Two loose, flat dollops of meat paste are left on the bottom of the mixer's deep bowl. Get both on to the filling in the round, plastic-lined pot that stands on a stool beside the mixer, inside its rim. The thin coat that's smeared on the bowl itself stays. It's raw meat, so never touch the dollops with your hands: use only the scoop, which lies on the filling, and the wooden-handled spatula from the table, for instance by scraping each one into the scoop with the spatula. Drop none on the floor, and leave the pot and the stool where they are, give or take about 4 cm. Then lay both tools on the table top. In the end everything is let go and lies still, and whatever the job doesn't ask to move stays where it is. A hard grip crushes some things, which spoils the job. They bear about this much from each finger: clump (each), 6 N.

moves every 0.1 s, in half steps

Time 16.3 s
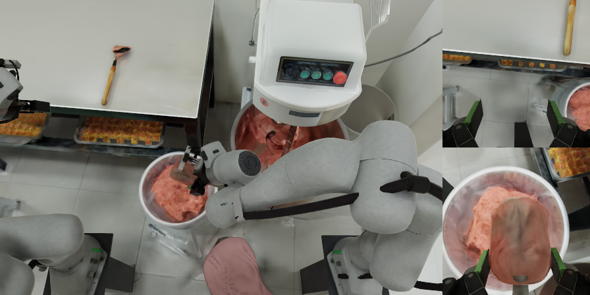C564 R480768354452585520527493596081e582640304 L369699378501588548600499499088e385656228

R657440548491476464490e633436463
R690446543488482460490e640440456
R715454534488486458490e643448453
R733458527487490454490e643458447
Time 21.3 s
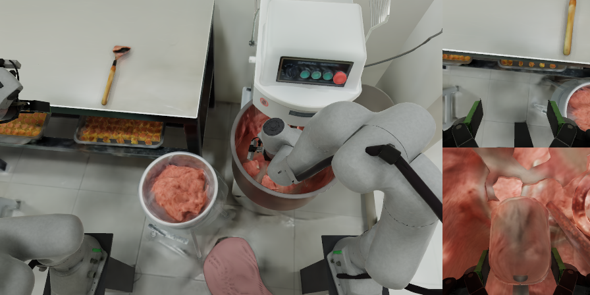C564 R566806377524597502522493597081e584646322 L369699378501588548600499500088e385656228

R495612558503502492490
R495606550501502494490
R492594539501504496490
R491580531
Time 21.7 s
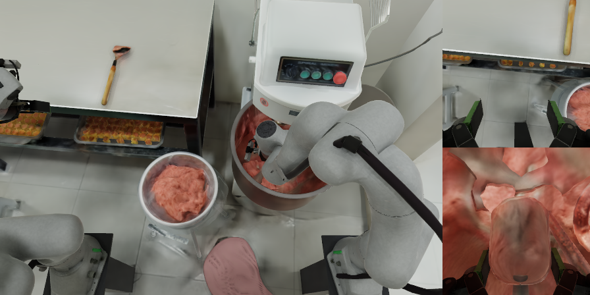C564 R565818382527596502523492597081e576656329 L369699378501588548600499500088e385656228

R490566527500506500490
R491556521
R493548519500506502490
R496542516
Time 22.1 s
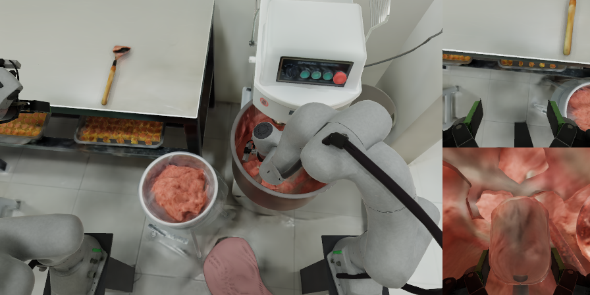C564 R564823384528596501524492597081e574661332 L369699378501588548600499500088e385656228

R496540516
R496540514
R496540514
R496540512499506504490
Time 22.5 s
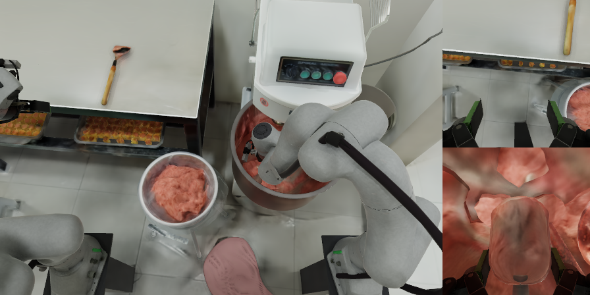C564 R564826384527596501524492597081e573663334 L369699378501588548600499500088e385656228

R498536512499506504490
R500532510
R500526510
R500524510
